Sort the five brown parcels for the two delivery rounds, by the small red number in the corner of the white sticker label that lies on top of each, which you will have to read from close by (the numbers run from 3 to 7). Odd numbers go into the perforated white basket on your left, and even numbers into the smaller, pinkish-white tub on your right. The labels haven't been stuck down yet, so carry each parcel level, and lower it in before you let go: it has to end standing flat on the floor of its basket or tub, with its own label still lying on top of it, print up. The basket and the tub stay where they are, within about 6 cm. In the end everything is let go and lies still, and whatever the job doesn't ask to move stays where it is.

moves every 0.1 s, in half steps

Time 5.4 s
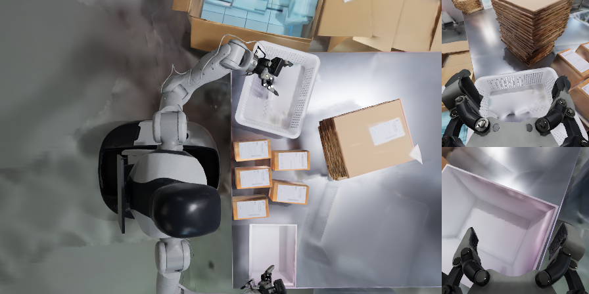C592 R574958091573559534540502409121e450922081 L572915308590524462461502408120e454935300

R501480516497506510500 L503500482503496514500
R502460534497512520500 L505500462504490526500
R506440553497512522500 L505494450506492526500
R506440553494514524500 L505494452506494524500
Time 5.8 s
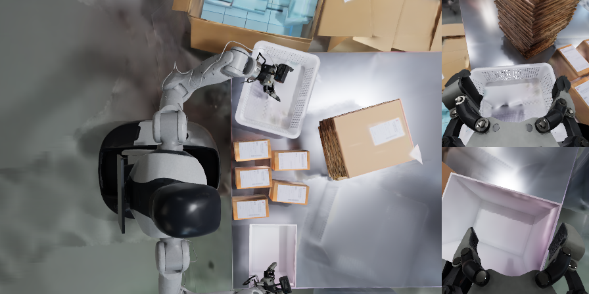C592 R574952096568569526531505405121e454919079 L572916303587538468466498406120e455933302

R507450543495508518500 L504494466507496519500
R507448545495508518500 L504494466507496519500e511468539
R505446546494514524500 L505498462504492522500e515454551
R507448541495508516500 L504496466505496518500
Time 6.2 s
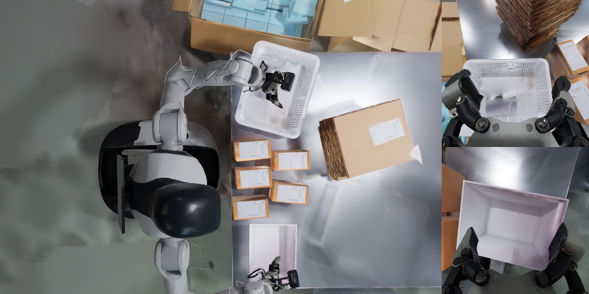C592 R574943104557581517520507402121e465912074 L573916297581552474472496404120e457927310

R510454537497508512500e557456490 L505498462506496522500
R505460540497510518500e566464498 L505498456506492528500e540430555
R507458545495510520500 L508492448508492529500e548410561
R513458551495512518500 L505496454510490531500
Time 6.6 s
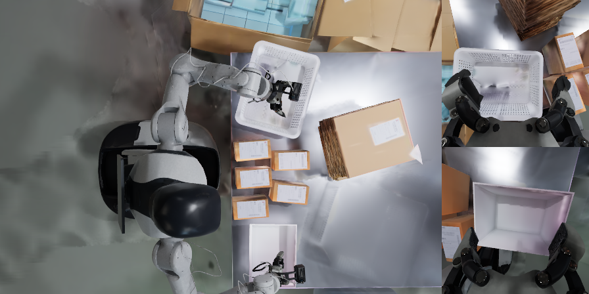C592 R575936113545589511510507401121e480905075 L574916287569570482480494402120e467913320

R512464559497512518500 L507496452508490531500
R509466551495510518500 L509492453508492529500e581422516
R509472547493512518500 L509490453508492529500e573390521
R511476549493512518500 L509490460510490531500
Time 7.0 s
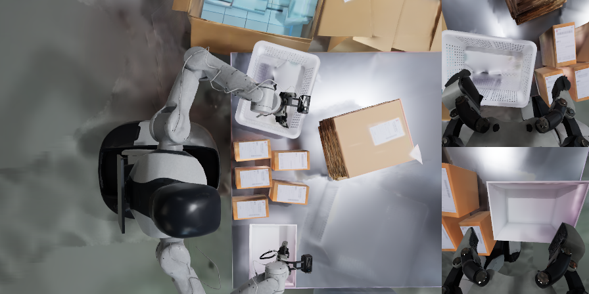C592 R575932124533594506501506400121e493890076 L574917278554583488487494401120e480898323

R510480553493512518500 L511490463510488531500
R508484553493512520500 L511488461508488529500
R508490553493512520500 L511488461510488531500
R510494553495512518500 L511488461510488529500
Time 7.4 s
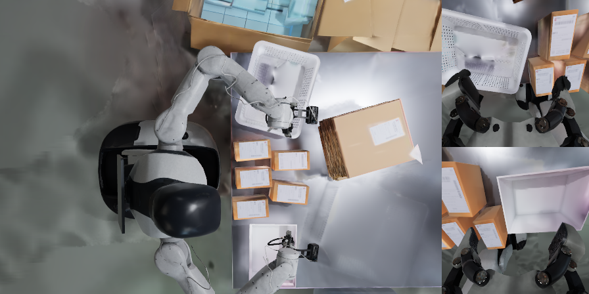C592 R576930137518598500490502400121e506874086 L575917267531595495497496400120e496874319

R510496561495506510500 L513486457509492519500
R509496567e539468549 L516488449507494513500
R505498575e533472546 L512494441503496510500
R507498547 L509494460504498506500
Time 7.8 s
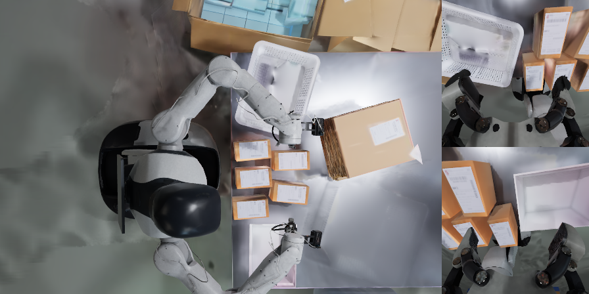C592 R578929150515599499489500401121e514867095 L577915257521598500501500400120e505862310

R505500540 L506496466e518470473
R505500540 L506496464
R505498540e509436541 L506496466
R507496515 L505498480
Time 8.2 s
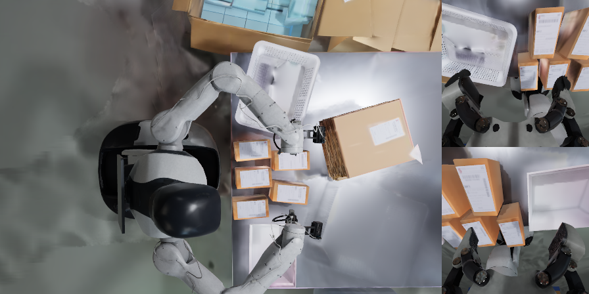C592 R578930158515599499489501401121e516860102 L578915251521598501501500400120e509858305

R505498512 L505498484e503474486
R503500518 L503498482e501468484
R503498520 L505496486
R505498514 L505498488
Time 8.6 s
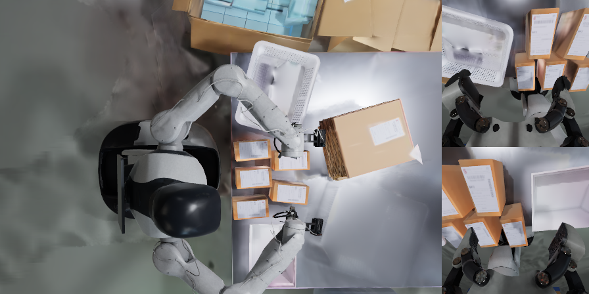C592 R579930161515599499489500401121e517857105 L578915247521598500501500400120e510854303

R503498512 L503498486
R503500514 L503498486e499474486
R503500514 L503498486e497468486
R503500512 L506496494
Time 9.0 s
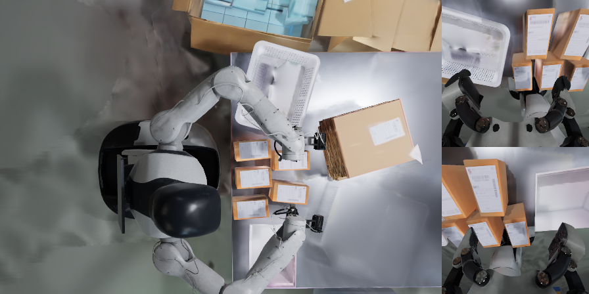C592 R579930164515599499489500401121e518855108 L578915245520598500501500400120e510851300

R502498506 L502498496
Re498488506
hold
hold
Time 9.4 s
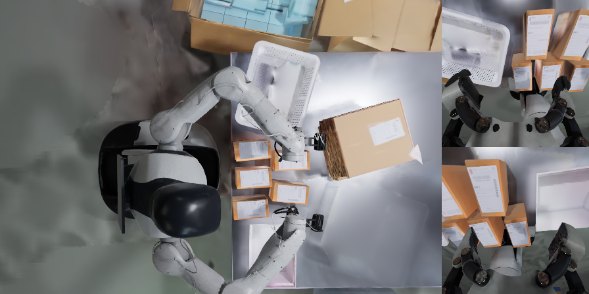C592 R579929165515599498489500401121e518854109 L579914244521598501501500400120e510851300

hold
hold
R502500470 L483516481500498500500
R502500440 L468534464
R501500422 L457546453500498502500
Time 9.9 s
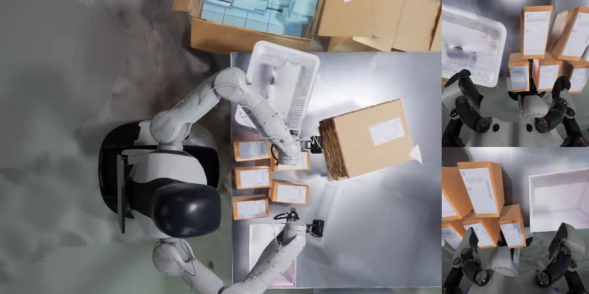C592 R580929158515599498489500401121e516853105 L575918240521598501504500400120e511851299

R500500448 L470534468e505498492
R499500462 L468532468e499474484
R498500466e485484487 L468534466502498498500
R501500458e483482487 L459542461
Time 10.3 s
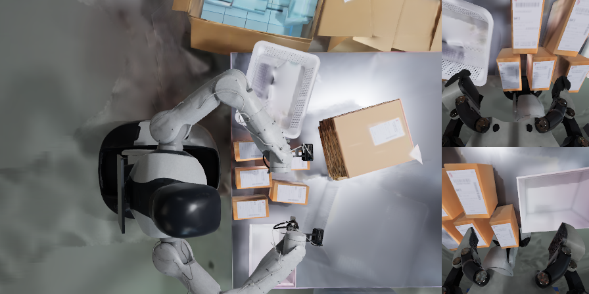C592 R580930149515599499489500401121e513852101 L568926231520598500505499400120e511847295

R500498470 L475526480
R499500488 L475528478502498498500e500466466
L468536464500496500500e503466456
L459542461504498500500
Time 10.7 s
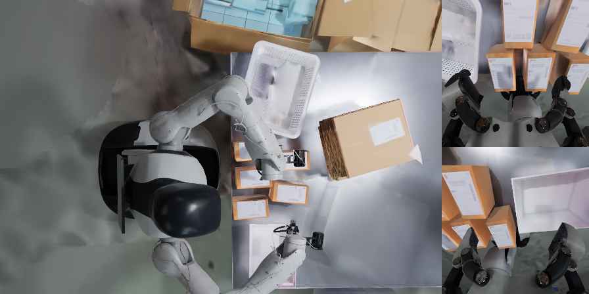C592 R580929147515599498489500401121e511851100 L562932225521598501508499400120e512840288

Re497484508 L474528474
Re497482510 L472530472
R500498496 L466538464500498500500e511492459
L455546457502498502500e515498453
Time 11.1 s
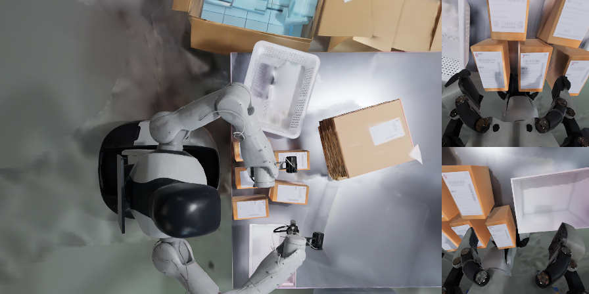C592 R580929147515599498489500401121e511849101 L555939218521598502510500400120e514839281

L472530472
L470532470
Re497480514 L466536464e509496457
Re497478516 L460538463e506488446
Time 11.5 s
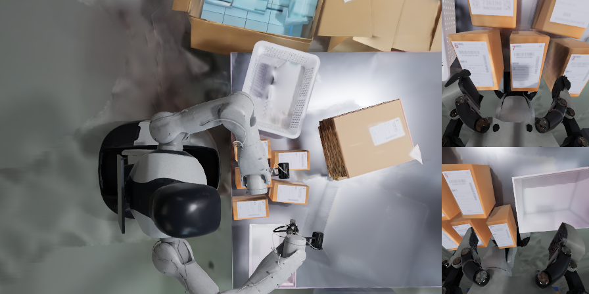C592 R579930147515599499489500401121e511848101 L549946211520598502510500401120e517840274

R502498496 L478526474
L487516483
L485516483e492482463
L485516483e489474455
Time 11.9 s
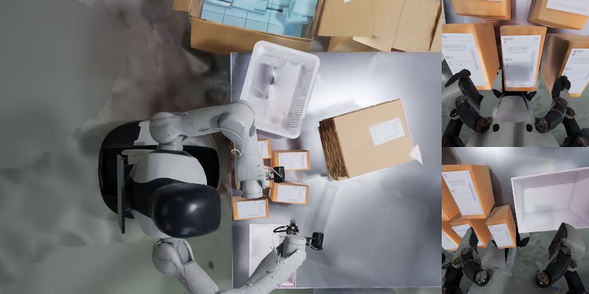C592 R579929147515599498489500401121e510846102 L545950207520598502510500400120e517838266

Re497480514 L491510489
Re497478516 L493508491
R502498496 L493510489e486480463
L491510487e483474455
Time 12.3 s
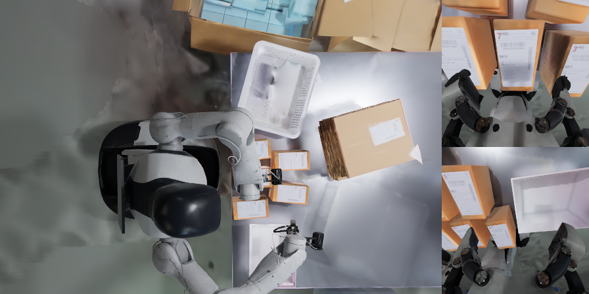C592 R580929147515599498489500401121e510844104 L543952205520598502510500400120e515835260

L496506494
L497506492
Re497482514 L496506494
Re497484514 L498504494e489488479
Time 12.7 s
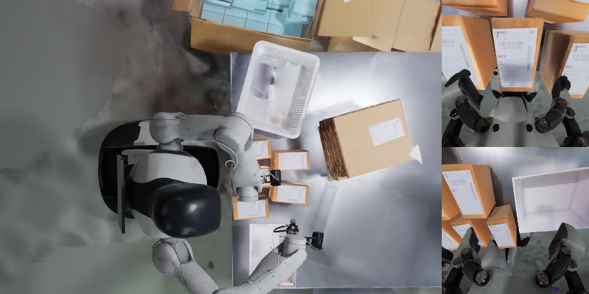C592 R579930147515599498489500401121e510843105 L542953204520598503509501400120e514833256

R500498496 L498502496e489488481
L504498500
hold
hold
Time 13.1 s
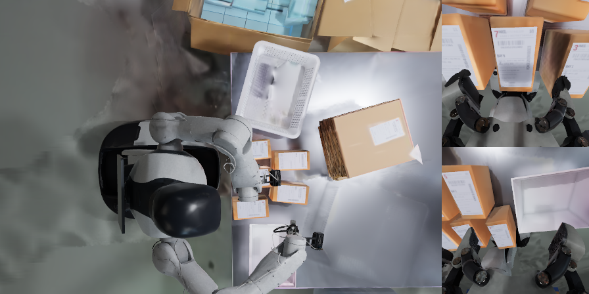C592 R580929147515599498489500401121e510842105 L542953204521598503509501400120e513832254

hold
hold
hold
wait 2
L500528498498502500500
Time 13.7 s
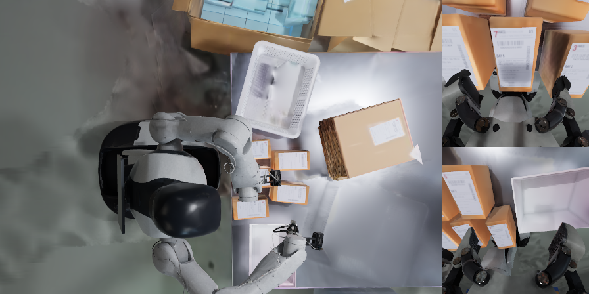C592 R579929147515599498489500401121e509842105 L542953203521598503509501400120e513832254

L500550498498506500500
L494558502
L496534502
L498526502
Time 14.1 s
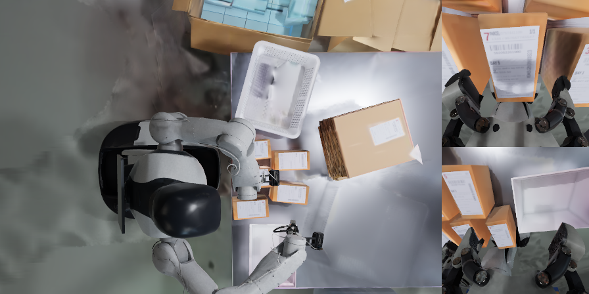C592 R579929147515599498489500401121e509842105 L542962203521598501507500400120e516838251

L502526500
L498530502
L500524502
L500520502
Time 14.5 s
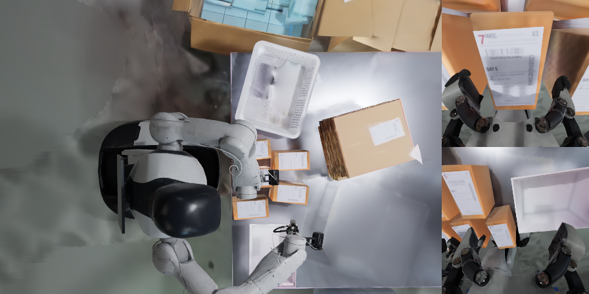C592 R579929147515599498489500401121e509842105 L542967203521598501507500400120e518841250

L500516500
L498516500
L500516502
L500516502
